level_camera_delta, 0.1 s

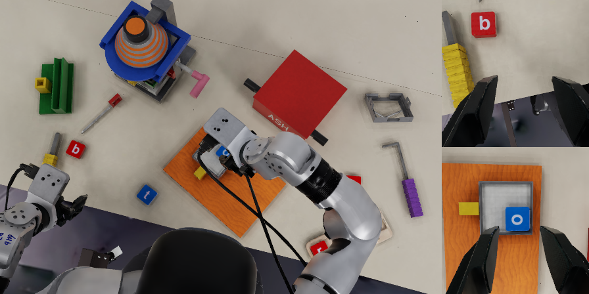R 19 835 194, -33 90 28, 64 0 77, 39. L -283 863 122, 26 82 52, 89 0 -45, 52. Camera 911, 0 97 23, 100 0 0

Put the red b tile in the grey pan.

R500499502500500500499 L497496511497498501501
